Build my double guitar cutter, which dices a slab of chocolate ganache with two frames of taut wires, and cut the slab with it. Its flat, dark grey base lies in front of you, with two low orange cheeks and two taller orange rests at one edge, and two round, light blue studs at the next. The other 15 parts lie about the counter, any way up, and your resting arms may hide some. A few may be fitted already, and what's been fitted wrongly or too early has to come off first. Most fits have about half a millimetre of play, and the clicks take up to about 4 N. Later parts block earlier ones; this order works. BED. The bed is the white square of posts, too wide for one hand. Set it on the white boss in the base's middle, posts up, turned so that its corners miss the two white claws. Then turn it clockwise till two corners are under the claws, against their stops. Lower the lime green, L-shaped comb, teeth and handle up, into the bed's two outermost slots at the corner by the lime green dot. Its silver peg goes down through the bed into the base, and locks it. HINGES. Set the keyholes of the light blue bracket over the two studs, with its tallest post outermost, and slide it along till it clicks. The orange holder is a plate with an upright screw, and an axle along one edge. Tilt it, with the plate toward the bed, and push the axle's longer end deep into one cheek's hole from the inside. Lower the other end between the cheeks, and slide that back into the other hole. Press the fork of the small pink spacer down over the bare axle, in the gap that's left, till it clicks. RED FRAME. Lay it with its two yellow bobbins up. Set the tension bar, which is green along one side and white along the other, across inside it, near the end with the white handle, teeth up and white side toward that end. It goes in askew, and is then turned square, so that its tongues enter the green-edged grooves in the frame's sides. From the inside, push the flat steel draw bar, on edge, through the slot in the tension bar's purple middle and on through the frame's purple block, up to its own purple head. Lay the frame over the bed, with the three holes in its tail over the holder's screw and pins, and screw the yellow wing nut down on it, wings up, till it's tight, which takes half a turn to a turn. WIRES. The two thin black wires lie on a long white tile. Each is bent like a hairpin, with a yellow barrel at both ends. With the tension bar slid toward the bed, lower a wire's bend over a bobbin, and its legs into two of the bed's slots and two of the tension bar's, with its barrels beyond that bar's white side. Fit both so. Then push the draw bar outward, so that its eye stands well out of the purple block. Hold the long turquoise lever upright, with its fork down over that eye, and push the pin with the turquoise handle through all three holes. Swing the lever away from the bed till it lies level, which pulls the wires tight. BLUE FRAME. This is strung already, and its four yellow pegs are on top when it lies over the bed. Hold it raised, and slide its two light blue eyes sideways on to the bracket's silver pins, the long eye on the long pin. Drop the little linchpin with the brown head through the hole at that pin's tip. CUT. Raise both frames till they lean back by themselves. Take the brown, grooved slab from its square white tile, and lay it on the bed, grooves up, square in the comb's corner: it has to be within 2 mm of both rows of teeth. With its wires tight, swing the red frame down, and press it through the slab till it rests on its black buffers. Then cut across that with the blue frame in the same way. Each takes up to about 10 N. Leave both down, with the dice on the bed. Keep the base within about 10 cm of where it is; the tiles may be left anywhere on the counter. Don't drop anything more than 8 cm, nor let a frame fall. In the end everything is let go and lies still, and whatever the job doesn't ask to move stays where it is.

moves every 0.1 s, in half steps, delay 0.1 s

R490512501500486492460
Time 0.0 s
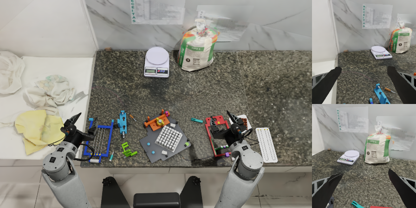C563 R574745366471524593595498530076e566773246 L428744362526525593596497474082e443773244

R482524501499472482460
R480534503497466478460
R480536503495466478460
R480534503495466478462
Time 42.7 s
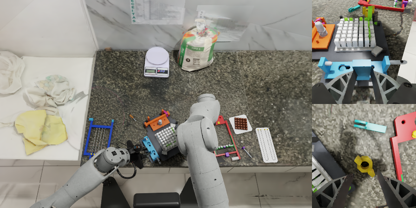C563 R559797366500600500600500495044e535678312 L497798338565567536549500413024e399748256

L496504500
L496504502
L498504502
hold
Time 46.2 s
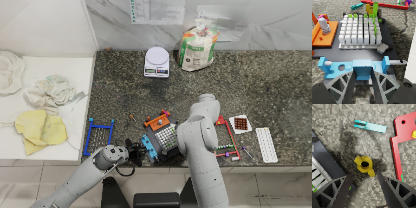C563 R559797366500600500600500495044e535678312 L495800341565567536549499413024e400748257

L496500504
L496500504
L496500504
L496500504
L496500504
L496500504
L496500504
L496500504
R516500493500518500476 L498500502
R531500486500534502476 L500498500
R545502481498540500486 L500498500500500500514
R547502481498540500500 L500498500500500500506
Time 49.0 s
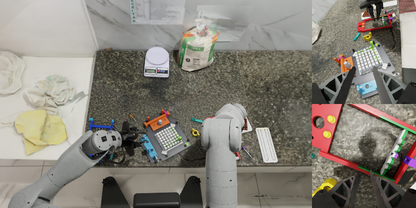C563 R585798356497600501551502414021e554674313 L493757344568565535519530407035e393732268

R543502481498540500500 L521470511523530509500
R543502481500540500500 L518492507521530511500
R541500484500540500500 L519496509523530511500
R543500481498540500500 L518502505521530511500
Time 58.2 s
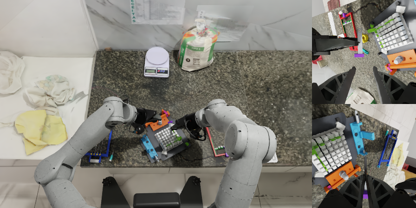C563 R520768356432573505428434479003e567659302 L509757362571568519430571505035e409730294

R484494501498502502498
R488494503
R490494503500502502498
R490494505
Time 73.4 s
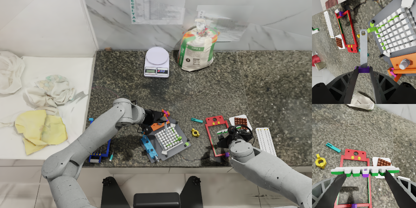C563 R589764352507569572592467522067e609659257 L516765364570569519429570506023e414731298

R472504494519470491500
R475508491517470491500
R473508492515468491500
R475508491515468491500
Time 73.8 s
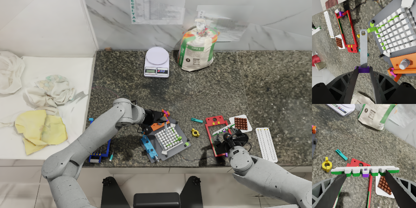C563 R582763352493558581582457538067e609660259 L516765364570569519429570506023e414731298

R478506495517468491500
R478506495515468491500e501510522
R478506495515468491500e501510522
R480506497515468491500
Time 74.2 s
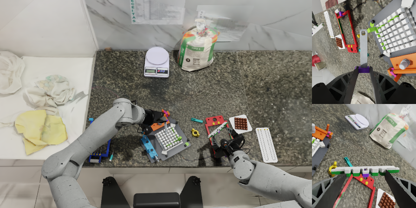C563 R575763352473546584565444552067e610663262 L516765364570569519429570506023e414731298

R480506497515468491500
R480504499515468491500
R480504499515468491500
R478502499515468491500
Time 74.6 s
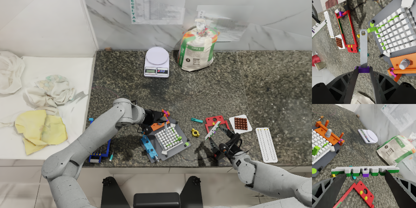C563 R570764351455539580547434559067e612667264 L516765364570569519429570506023e414731298

R476500499515468489500
R476500501515466489500
R476500501513466489500
R478500501513466487500
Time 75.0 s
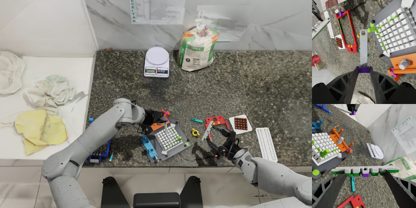C563 R565764351441536572529426561067e615671265 L516765364570569519429570506023e414731298

R476500501513466487500
R476500501513466487500
R476500501513466487500
R474500502513466485500e499514520
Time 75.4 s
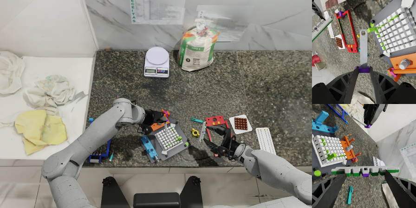C563 R559764350427536558506419558067e616675267 L516765364570569519429570506023e414731298

R474500502513466485500e497512522
R470502500511466485500
R468504502511466485500
R460504500511466483500
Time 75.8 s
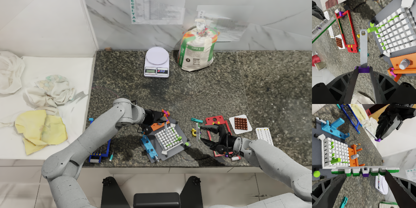C563 R553764350418540542484414549067e615677271 L516765364570569519429570506023e414731298

R456504501513466481500
R450504499511466479500 Le496490502
R448506499511468479500 Le496490502
R444508497511466479500
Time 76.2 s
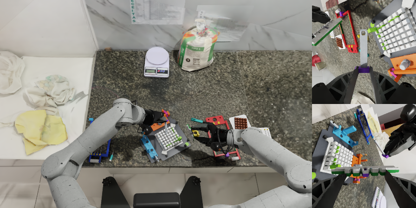C563 R543765349416549526461415535067e611676279 L516765364570569519429570506023e414731298

R444510497511468479500
R442508499511468477500
R442508497511468477500
R466504500507480488500
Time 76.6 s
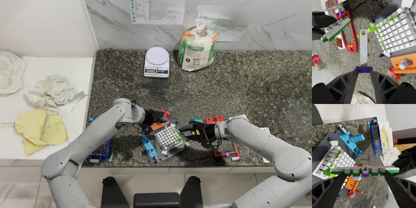C563 R531767349421560511442420518067e603672287 L516765364570569519429570506023e414730298

R472506500505484490500 L506508504492502500490
R470508500505482486500e460482528 L510512507486504501490
R464504500507480486500e456480529 L513512509486506501490
R478502501506488492500 L510506505492504500490
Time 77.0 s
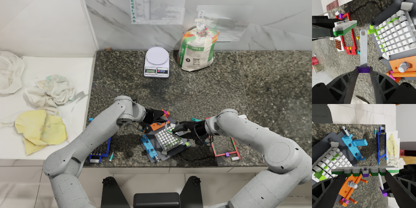C563 R525768348425566503434425507067e597670293 L517766365570570511429571503023e417730300

R482502501504492496500 L508506506492504500490
R484502501502494496500 L508506504492504500490
R484502501502494496500 L508506506494502500490
R488502501502496496500 L508504502494504500490
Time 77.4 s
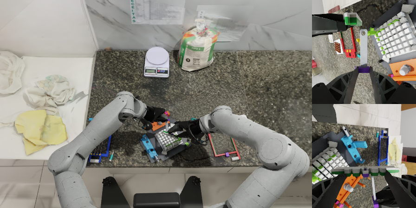C563 R522768348427568501432427503067e593668295 L518768366570571507429571501023e420729303

R488502501502496496500 L506504502494504500490
R488502501 L506504504494502500490
R488502501502496496500 L506504502494502500490e509484511
R490502499 L508504502e509484511
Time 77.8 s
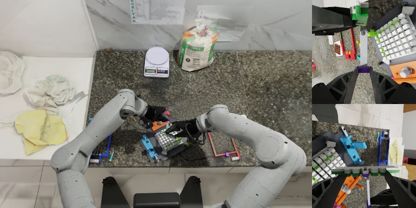C563 R519768348428570500430428501067e591668296 L519769367571571502429571498023e422728304

R494500500 L504500504
hold
hold
hold
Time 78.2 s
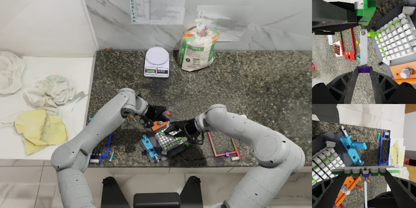C563 R519768348429570499430429500067e590667297 L519769367570571502429570498023e423726305

hold
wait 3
L500500492498500498490
L499500484
L497502484
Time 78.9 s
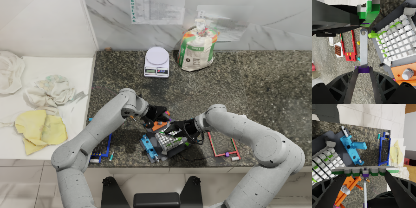C563 R519768348429570500430429500067e590667297 L520769366571570501430571498023e422726305

L495502488
L495502490
L495502490
L497502486
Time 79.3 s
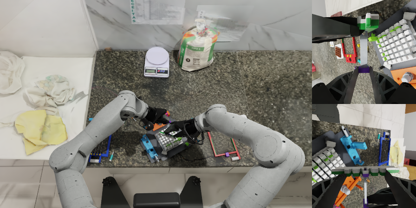C563 R519768348429570499430429500067e590667297 L520769364571570501430571498023e421727304

L499502480
L499502478
L499500480
L497500484e488492497
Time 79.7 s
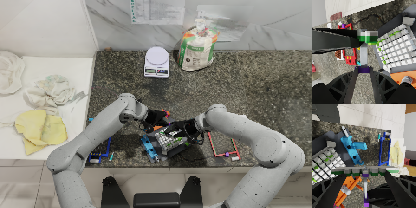C563 R519768348429570499430429500067e590667297 L520769360571570501430571498023e419727303

L497500490e492490498
L498500492
L497500490
L497500486
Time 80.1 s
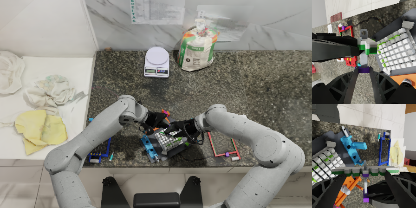C563 R519768348429570499430429500067e590667297 L520769358571570501430571498023e417726302

L499502488
L500502494
hold
hold
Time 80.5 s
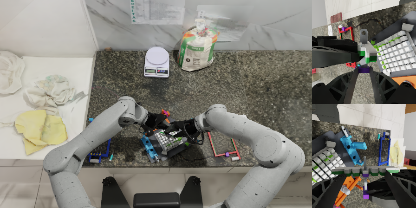C563 R519768348429570499430429500067e590667297 L520769357571570501430571498023e416726301

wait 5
L500498500
L500498500500502500514
L500498500500502500509
L500498502500500500505
hold
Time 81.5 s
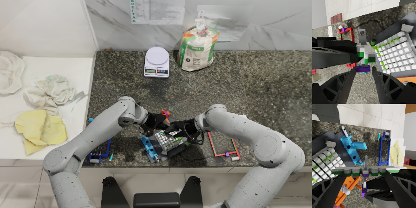C563 R519768348429570499430429500067e590667297 L520769357571570501430571498031e416726301

hold
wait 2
L484484501
L468470500
R528512500500502492500 L462466506
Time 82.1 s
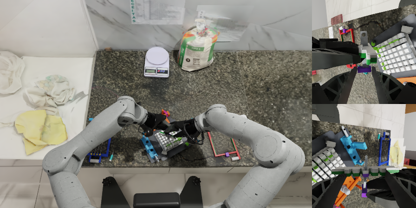C563 R519768348429570499430429500067e590667296 L517766356571570500430571498031e415725301

R556522501497506484500 L466470506
R574530500497510480500 L470472504
R546518499497506488500 L480482503
R544518497497506486500 L490492503
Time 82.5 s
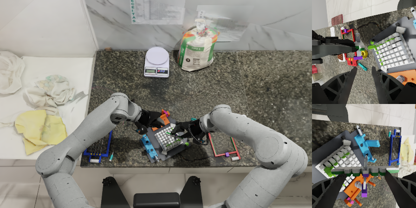C563 R529772349436577502423436504067e591665295 L512761357571570500430571498031e412722300

R560524498497508482500
R572530498497510480500
R546520497497506488500
R546518497497506488500
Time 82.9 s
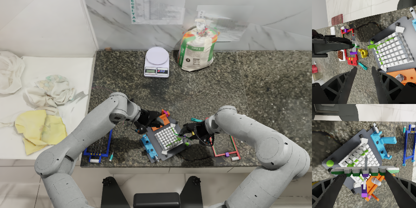C563 R540777349445584503417445509067e590664294 L512761356571570500430571498031e411722299

R560524498497508482500
R574528498497510478500e486490503
R546518499497506486500
R548518499497506486500
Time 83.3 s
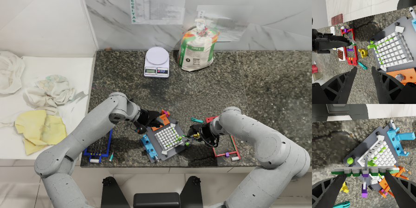C563 R550781349455589504412455515067e589663294 L512761357571570500430571498031e411722299

R562526498497508482500
R574530498495508480500
R546518497497506488500
R546520497497506486500
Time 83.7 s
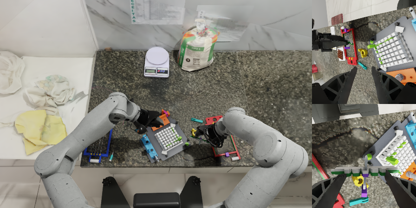C563 R561785349465594505408465520067e588663295 L512761357571570501430571498031e411722299

R560526496497508482500
R574530496495510480500
R548518495497506488500
R548518497497506486500
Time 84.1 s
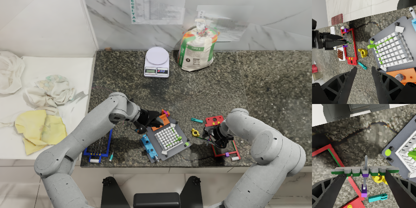C563 R572790349475597505406475525067e587664297 L512761357571570501430571498031e411722299

R562526498497508482500
R574530498495508478500 Le498490502
R546520495497506486500 Le496488502
R542518497497504488500
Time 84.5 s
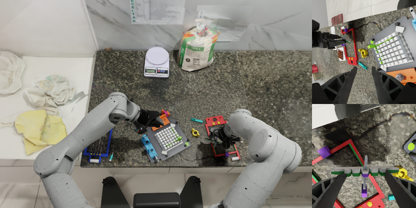C563 R583794349487599504406486530067e586666299 L512761357571570501430571498031e411721299

R548520495497506486500
R550520495497506486500
R540516496497504490500
R534514496497504490500
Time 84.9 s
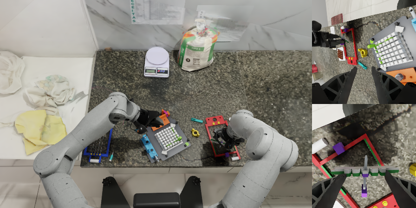C563 R591797349495600503406494533067e585668300 L512761357571570501430571498031e411721299

R524510497498504494500
R514510497
R512514497498502496500
R512516495
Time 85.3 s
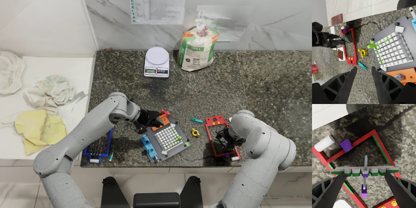C563 R594799349498600502406497535067e585669302 L512761357571570501430571498031e411721299

R510512495
R508512498
R508512498500500498500
R508512498
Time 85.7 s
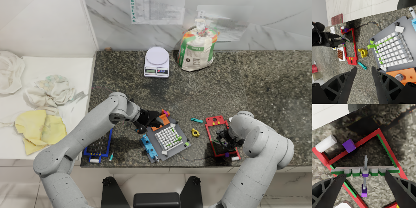C563 R596802349499600502406499535067e585671303 L512761357571570501430571498031e411720299

R504508498
R502504498
hold
hold
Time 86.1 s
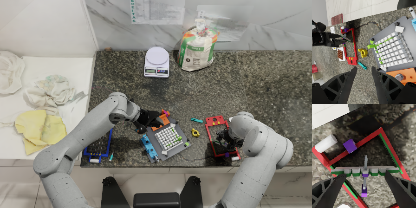C563 R596803349500600502407499536067e585672303 L512761357571570501430571498031e411720299

hold
R502508498500502498500
R502516498
R500520496
R500518500
R498512500
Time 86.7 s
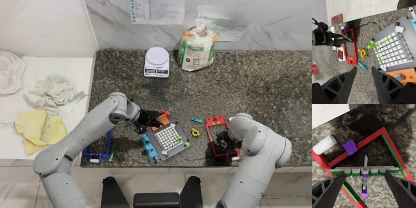C563 R597806348501600502407500536067e585674304 L512761357571570501430571498031e411720299

R498510500
R498512500
R500514500
R500510500
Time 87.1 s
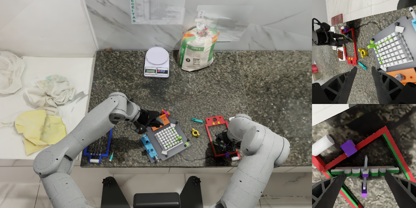C563 R596808348501600502407500536067e585675305 L512761357571570501430571498031e411720299

R500504500498492502500
R498502498498482500500
R498502496498478500500
R498502496500478500500
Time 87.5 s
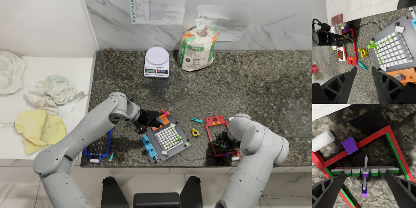C563 R596808349500600502403500526067e585676305 L512761357571570501430571498031e411720299

R498502494498472500500
R498502494498466500500
R498502494498464500500
R500502496498464500500
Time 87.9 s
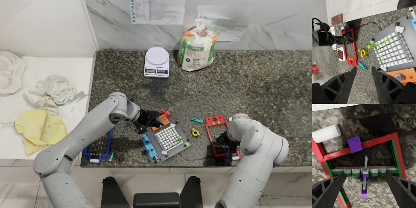C563 R596808349500600502400500502067e585676305 L512761357571570501430571498031e411720299

R500502496498462500500
R500500498500462500500
R500500496500480500500
R502502494
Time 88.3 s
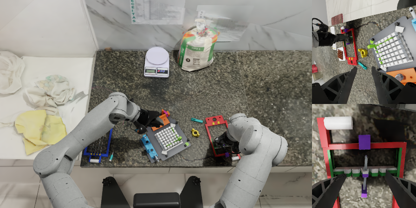C563 R596808349499600502402500479067e584676306 L512761357571570501430571498031e411720299

R502502496
hold
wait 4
R500500498500500500514
R500500498500500500510
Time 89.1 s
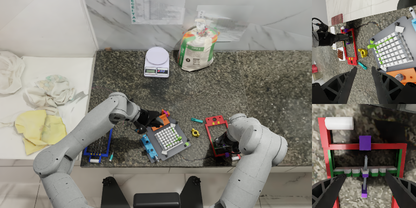C563 R596808349499600501402500479071e584676306 L512761357571570501430571498031e411720299

R500500500500500500506
hold
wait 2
R495498520
R492496539500502500500
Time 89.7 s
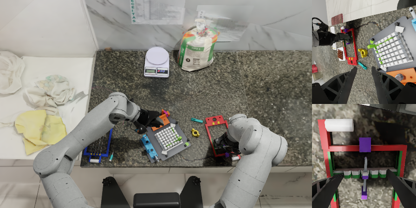C563 R596809349500600501402500480077e583677306 L512761357571570501430571498031e411720299

R489496549
R489496549502504500500
R492498531502502500460
R497498512500500500460
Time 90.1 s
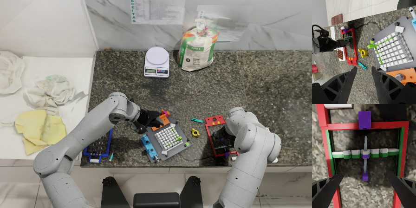C563 R594808358500600502402500482064e581680308 L512761357571570501430571498031e411720299

R498500500500500500460
R498500500500500500465
R496500500500500500478
R496498500500500500491
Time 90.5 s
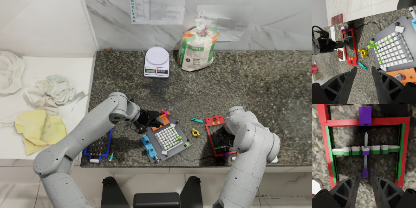C563 R594808358500600501402500482012e581680309 L512761357571570501430571498031e411720299

hold
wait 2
R499500510
R495500522
R497500518500500500495
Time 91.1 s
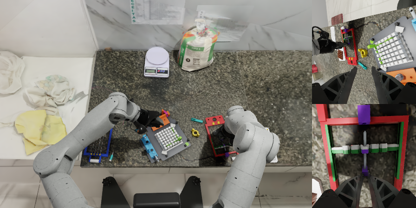C563 R594808360500600501402500482011e581680309 L512761357571570501430571498031e411720299

R498500506500500500495
hold
hold
hold
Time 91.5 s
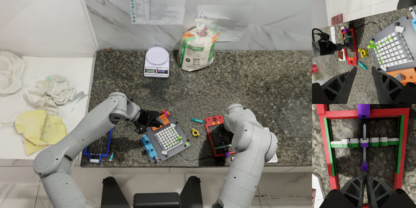C563 R593808360500600501402500482002e580681309 L512761357571570501430571498031e411720299

hold
R502502496
R503502490
R503500488
R507498488
R507500484
R509500479
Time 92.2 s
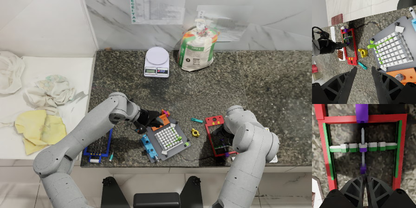C563 R594808358500600501402500482002e581680309 L512761357571570501430571498031e411720299

R507500480
R507500486
R507500486
R507500484
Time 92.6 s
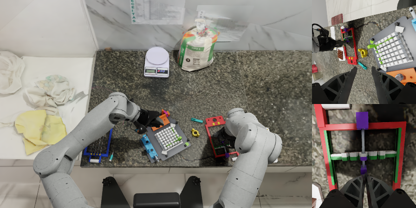C563 R594808355500600501402500482002e582678308 L512761357571570501430571498031e411720299

R507500482
R507500484
R507502486
R506500492
